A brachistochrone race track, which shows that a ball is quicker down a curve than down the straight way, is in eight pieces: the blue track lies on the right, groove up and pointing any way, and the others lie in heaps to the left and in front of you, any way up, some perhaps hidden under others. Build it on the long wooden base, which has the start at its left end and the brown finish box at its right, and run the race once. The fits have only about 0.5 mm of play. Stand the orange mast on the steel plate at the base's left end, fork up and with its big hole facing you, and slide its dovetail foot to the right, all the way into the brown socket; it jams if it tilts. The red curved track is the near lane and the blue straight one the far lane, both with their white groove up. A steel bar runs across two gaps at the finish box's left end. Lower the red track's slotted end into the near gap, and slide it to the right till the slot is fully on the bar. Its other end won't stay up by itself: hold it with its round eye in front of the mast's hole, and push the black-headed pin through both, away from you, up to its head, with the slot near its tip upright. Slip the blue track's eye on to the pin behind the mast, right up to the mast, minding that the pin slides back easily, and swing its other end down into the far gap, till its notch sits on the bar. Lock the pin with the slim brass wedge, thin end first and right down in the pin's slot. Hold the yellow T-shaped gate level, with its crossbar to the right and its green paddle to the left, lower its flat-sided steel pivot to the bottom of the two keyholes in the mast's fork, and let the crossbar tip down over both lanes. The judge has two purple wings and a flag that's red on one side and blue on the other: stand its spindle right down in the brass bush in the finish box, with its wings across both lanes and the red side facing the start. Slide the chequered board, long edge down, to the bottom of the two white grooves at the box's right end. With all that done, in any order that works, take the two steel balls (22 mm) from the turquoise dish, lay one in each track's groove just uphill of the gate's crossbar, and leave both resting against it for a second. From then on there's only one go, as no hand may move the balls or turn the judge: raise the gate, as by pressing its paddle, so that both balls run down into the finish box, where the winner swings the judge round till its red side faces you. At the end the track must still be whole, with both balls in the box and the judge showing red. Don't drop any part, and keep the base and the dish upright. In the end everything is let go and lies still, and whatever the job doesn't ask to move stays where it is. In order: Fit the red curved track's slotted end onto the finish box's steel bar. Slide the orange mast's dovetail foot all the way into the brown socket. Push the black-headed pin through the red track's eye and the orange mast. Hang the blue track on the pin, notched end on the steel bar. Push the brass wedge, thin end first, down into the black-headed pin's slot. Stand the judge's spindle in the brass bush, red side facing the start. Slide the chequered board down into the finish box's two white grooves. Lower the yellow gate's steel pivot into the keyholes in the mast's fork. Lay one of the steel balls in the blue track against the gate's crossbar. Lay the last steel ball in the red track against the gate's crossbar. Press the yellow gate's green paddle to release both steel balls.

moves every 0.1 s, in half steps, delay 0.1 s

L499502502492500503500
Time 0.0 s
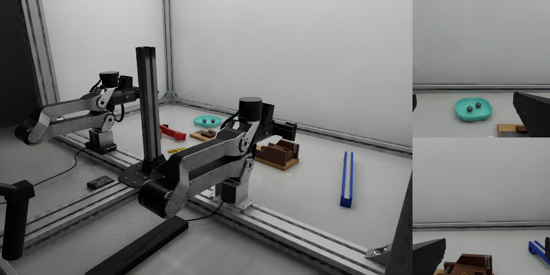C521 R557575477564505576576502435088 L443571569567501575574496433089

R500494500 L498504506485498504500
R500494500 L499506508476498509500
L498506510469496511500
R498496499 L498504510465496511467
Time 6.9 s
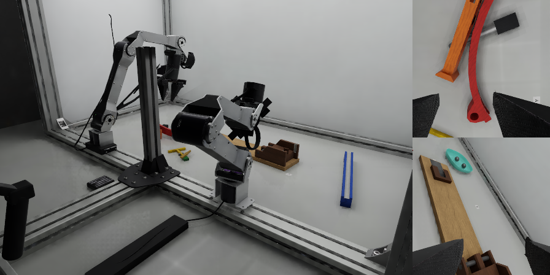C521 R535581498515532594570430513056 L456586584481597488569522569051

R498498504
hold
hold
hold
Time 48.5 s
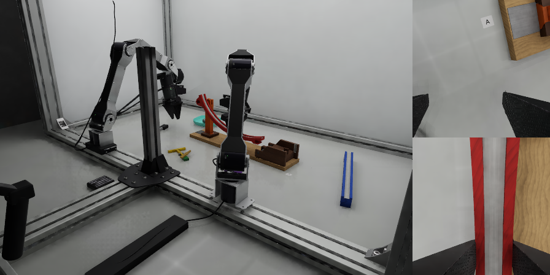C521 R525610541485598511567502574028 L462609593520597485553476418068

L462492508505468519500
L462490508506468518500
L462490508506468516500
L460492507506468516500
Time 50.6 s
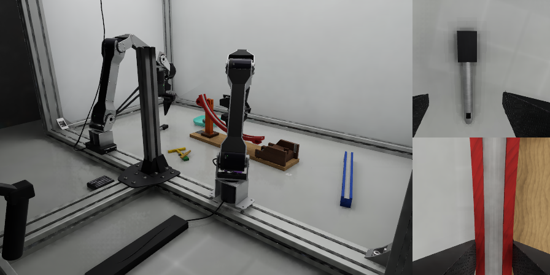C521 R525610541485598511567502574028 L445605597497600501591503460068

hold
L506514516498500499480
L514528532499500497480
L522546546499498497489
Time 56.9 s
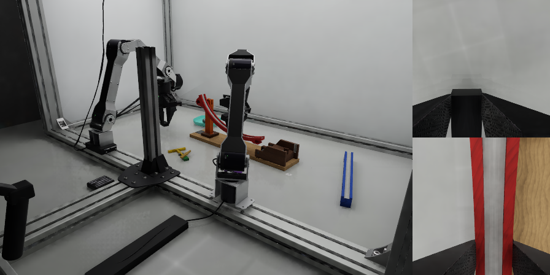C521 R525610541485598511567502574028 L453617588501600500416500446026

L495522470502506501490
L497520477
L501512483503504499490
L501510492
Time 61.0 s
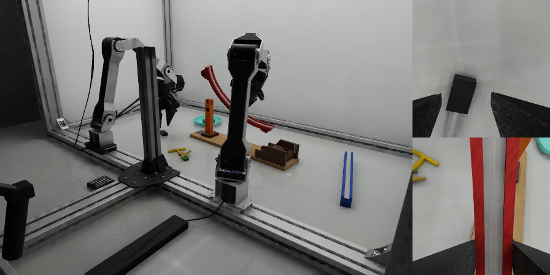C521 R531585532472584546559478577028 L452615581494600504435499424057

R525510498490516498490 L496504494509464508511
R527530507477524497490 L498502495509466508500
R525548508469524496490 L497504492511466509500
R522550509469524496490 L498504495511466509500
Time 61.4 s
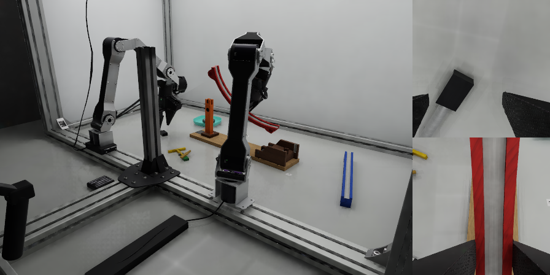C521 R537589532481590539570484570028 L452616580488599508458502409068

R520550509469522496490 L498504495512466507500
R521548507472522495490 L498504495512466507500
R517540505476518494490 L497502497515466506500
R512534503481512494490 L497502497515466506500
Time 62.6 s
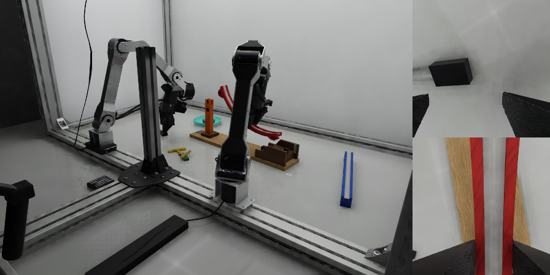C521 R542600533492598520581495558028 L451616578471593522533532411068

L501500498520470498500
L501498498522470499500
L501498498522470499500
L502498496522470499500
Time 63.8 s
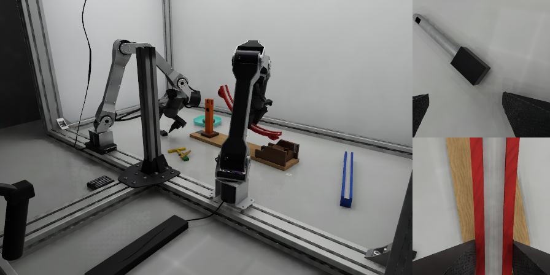C521 R542600533492598520581495558028 L452615576461582541582551475068

L505494498526476489500
L507494499524476489500
L505494498525476487500
L504494500527476488500
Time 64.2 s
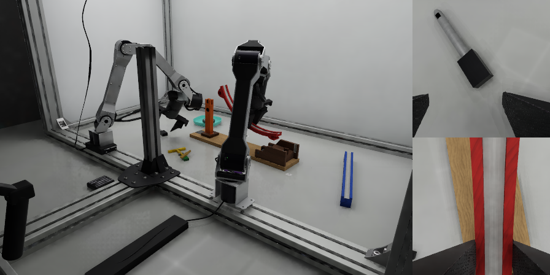C521 R542600533492598520581495558028 L453614576460578547589545501068

L507492499528478486500
L505494498526478485500
L505494498526480485500
L505494498526480485500
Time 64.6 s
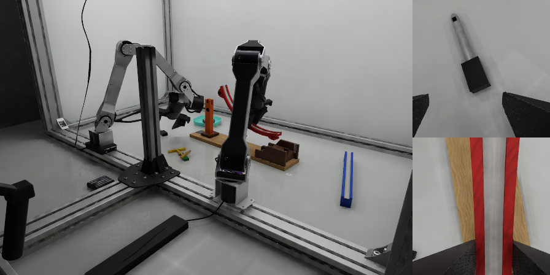C521 R542600533492598520581495558028 L454612576460574555592531525068

L506494496526480485500
L508494497527480483500
L508492497527482483500
L508492497525484482500
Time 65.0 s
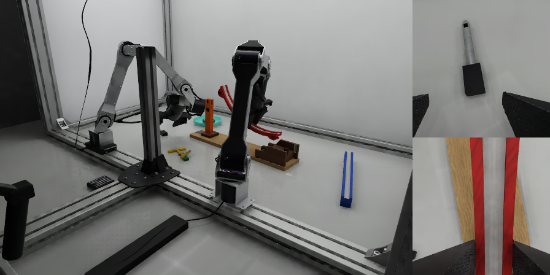C521 R542600533492598520581495558028 L455611575460568561589513544068

L507494499520488484500
L505496498516490487500
L503498499511496494500
hold
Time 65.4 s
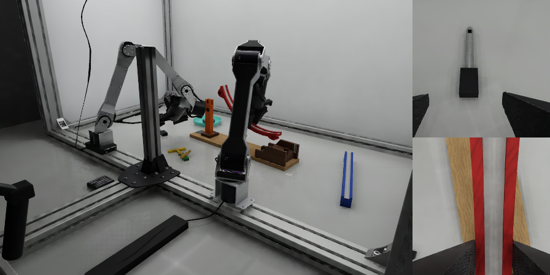C521 R542600533492598520581495558028 L456610574461565565586500552068

hold
hold
hold
L496516516500500500480
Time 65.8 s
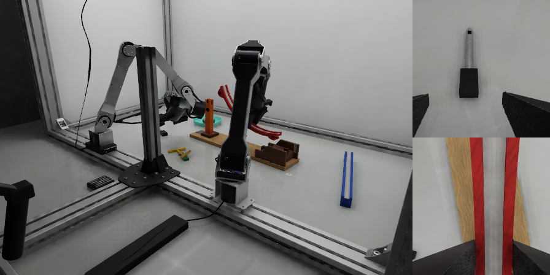C521 R542600533492598520581495558028 L456610574461565566586500551068

L489534530500500500480
L480542537500500500490
L478538532
L482530527
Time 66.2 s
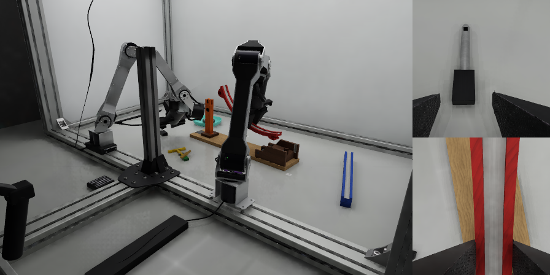C521 R542600533492598520581495558028 L454617580462565566586499551049

L485522520
L488518517
L489514515
L490512513
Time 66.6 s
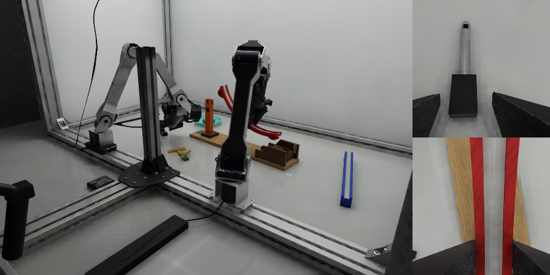C521 R542600533492598520581495558028 L452621584462565566586499551049

L493510512
L493510510
L493510512
L493510512
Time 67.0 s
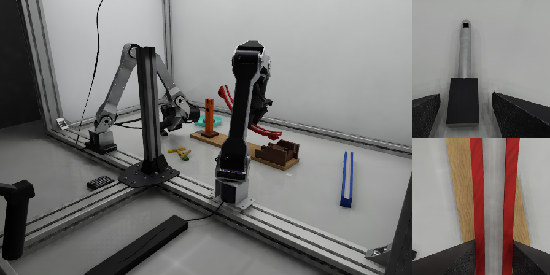C521 R542600533492598520581495558028 L451623586462565566586499551049

L494506508
L497502503
hold
hold
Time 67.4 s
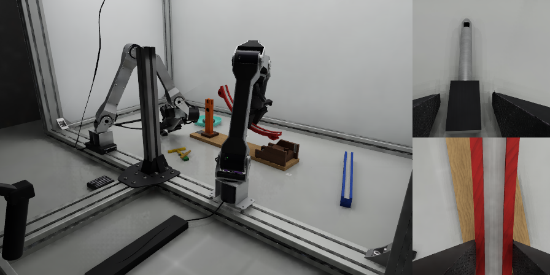C521 R542600533492598520581495558028 L450624586462565566586499551049

hold
L501498503501502503460
L499498502501502503460
L500500500500500500466
L500500500500500500476
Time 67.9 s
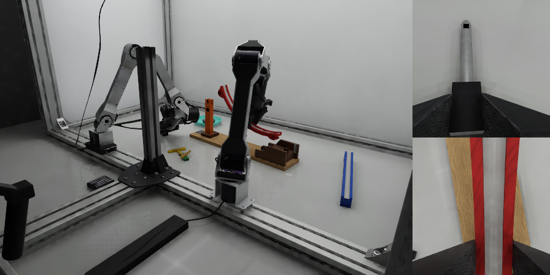C521 R542600533492598520581495558028 L450624587462564566586500550026

L500500500500500500475
L500500500500500500475
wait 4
R493492510504494500490 L502488501
R488482517510488498490 L502476501
R481470524515480496490 L505458498
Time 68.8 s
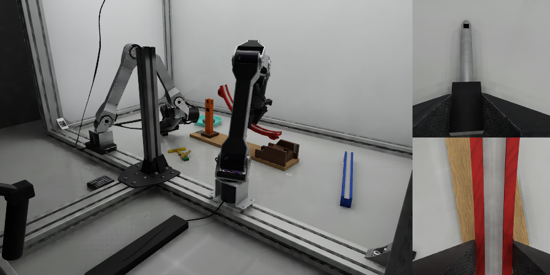C521 R542599533493597521579493560028 L449623586461564566586501550026

R474460530522474494490 L512444497500502496490
R468452534525472493490 L524446489499508491490
R466450533525472493490 L533454479498514490490
R465474526514478497490 L548472464497524488490
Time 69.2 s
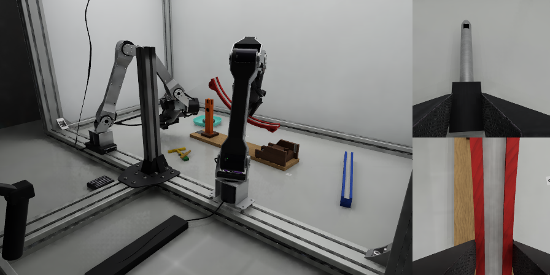C521 R537591539492594533567481572028 L452614584466566567588499547026

R466494523506484501490 L557482457496530485490
R478506515502490501490 L539492469496520490490
R481534505490496502490 L534494467496520490490
R478558500479500504490 L545496456496528485490
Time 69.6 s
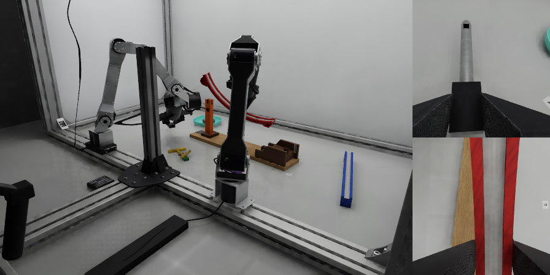C521 R532591542490593534562479575028 L461612578482570569594493532026

R481552498481502503490 L540494463497522488490
R482560497479504504490 L533492464496520490490
R482568492474506504490 L539492456495528487490
R483556493480504502490 L536490461497524488490
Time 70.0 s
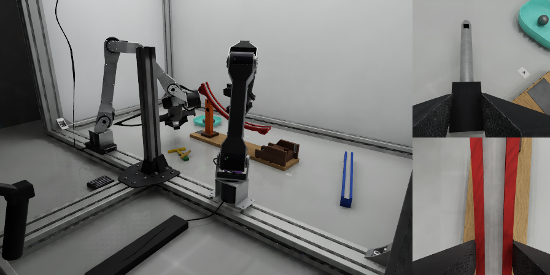C521 R529601541488597521565492575028 L469611569501573568598486515026

R484552491480502502490 L533492458497522488490
R486546492481502503490 L538492447495528487490
R491534496488502502490 L531490457497522488490
R494520498494500499490 L529488458498522488490
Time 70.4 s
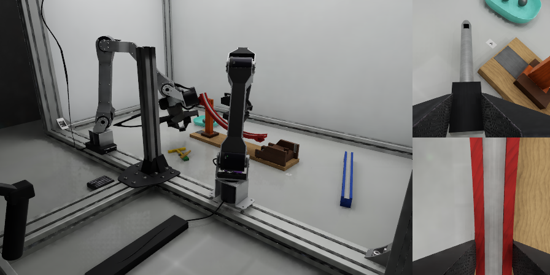C521 R527609540487599510567501575028 L476610561517574565598478499026

R499508497 L534488447497530488490
L528488455496524490490
L523486456497522488490
L529484443497530488490
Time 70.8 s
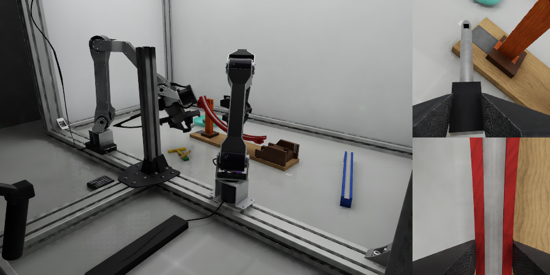C521 R526610539487599510567501575028 L481608553531574560595472484026

L524486454498522490490
L520484454498522488490
L523482440497530486490
L519484451497524488490
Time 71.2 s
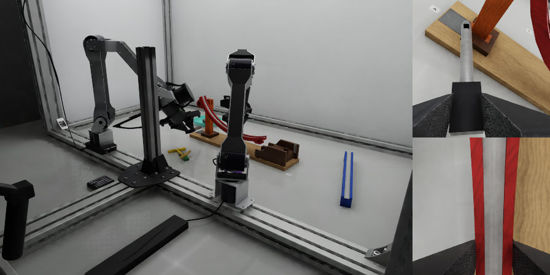C521 R526610539487599509567501575028 L485605542548572551588465467026

L513484453496522490490
L515482445497526488490
L515482450497522488490
L510484461498518490490
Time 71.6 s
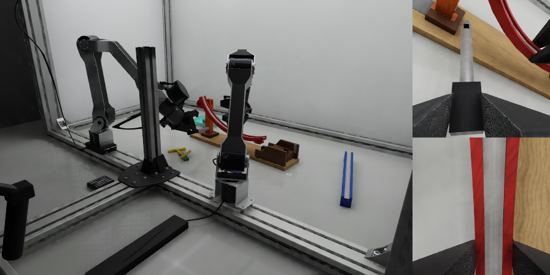C521 R526610539487599509567502575028 L488603533559569541579459455026

L508486462499518493490
L508484462498518490490
L507486468498514490490
L505488478499510493490
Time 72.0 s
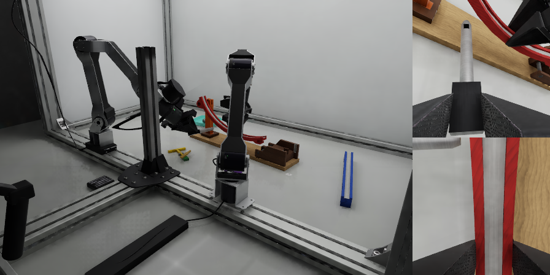C521 R526610539487599509567502575028 L489601526566567534572455448026

L503490482500508496490
L503488482498508495490
L504488480498510495490
L506488481498510495490
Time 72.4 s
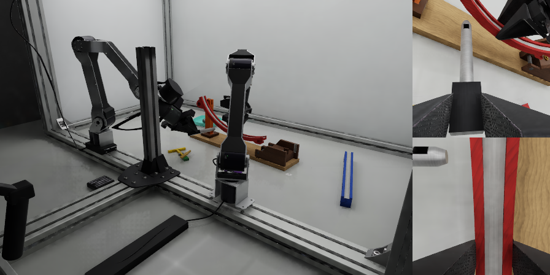C521 R526610539487599509567502575028 L489600523569566531569454444026

L503490482498508495490
L504490486498506495490
L502492490
L502492494
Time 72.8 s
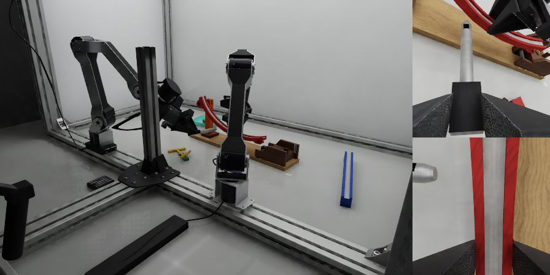C521 R526610539487599509567502575028 L489600521571565528566452442026

L502492494
L504494495
L503494497
L502496496
L501496498
hold
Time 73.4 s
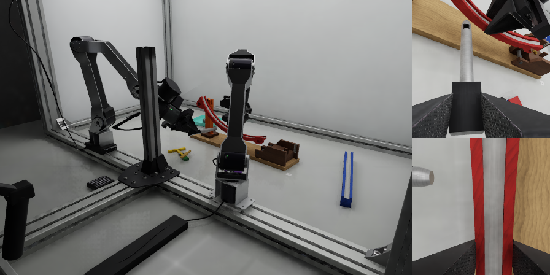C521 R526610539487599509567502575028 L490599521572564527565452442026

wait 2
R499504502500502500490
R499510506502504501490
R499510506
R501512509503504499490
R501514509503506499490
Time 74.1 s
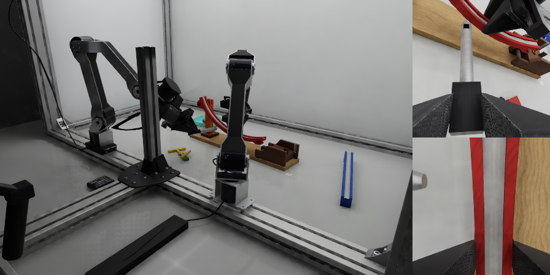C521 R527611540488599510568501573028 L490599521572564527565451442026

R501512509
R499512506
R502514505
R500514504
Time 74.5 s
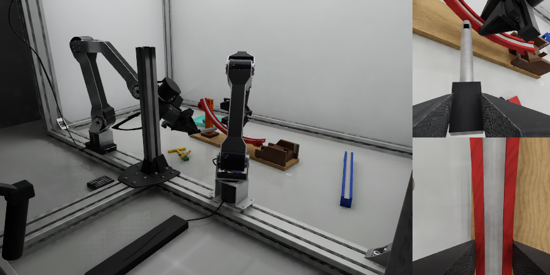C521 R527614541488599511569500572028 L490599521572564527565451442026

R501514503
R501514503
R501512503
R501514503
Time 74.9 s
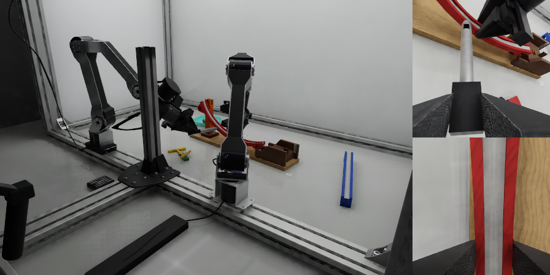C521 R526616541488599511569501572028 L490599521572564527565451442026

R500514504
R501514503
R504512502
R507512499
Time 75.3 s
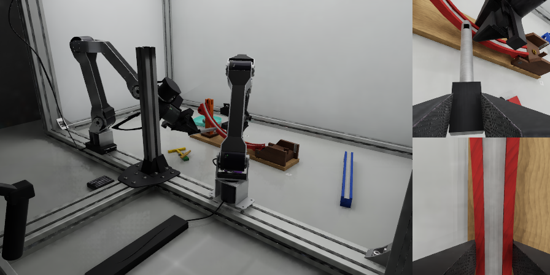C521 R526619541488599511569501572028 L490599521572564527565451442026

R508508501
R510502498
R513496495501502503490
R511496494
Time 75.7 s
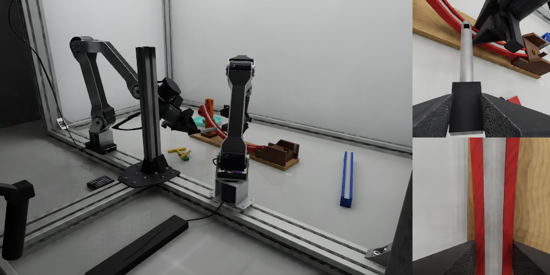C521 R527620540487599511569501572028 L490599521572564527565451442026

R513494495
R514494493
R513494495501502498490
R514494497503502497490
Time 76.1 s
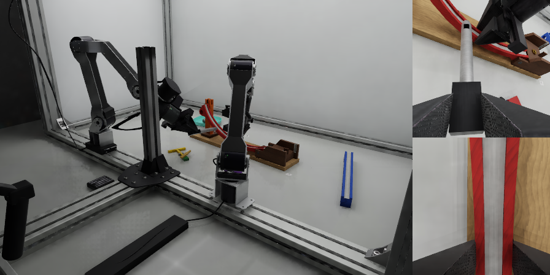C521 R528620539487599511569501572028 L490599521572564527565451442026

R512496497
R511496494
R511496494
R514496493
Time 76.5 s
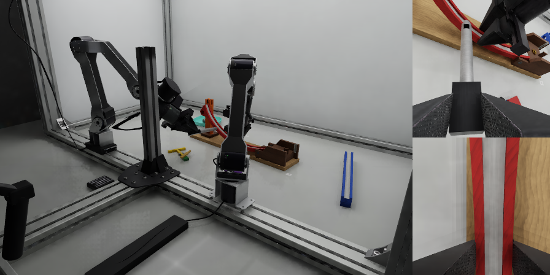C521 R529620539488598512569499572028 L490599521572564527565451442026

R517498492
R520498489
R500500500500500500490
hold
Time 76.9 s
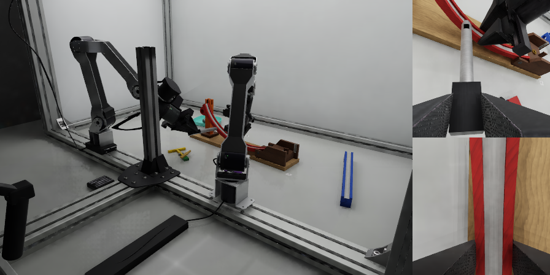C521 R529619538487598514569499572028 L490599521572564527565451442026

hold
R503500497
R502500501
R498502506496502500490
R501502503495502502490
R507500499
R505500498501502498490
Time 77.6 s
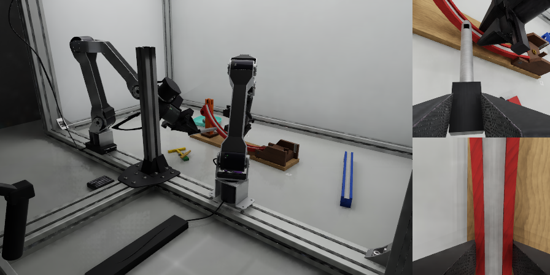C521 R529620539487599511569501572028 L490599521572564527565451442026

R503498497504502495490
R508496497
R509496493500500500490
R514496493
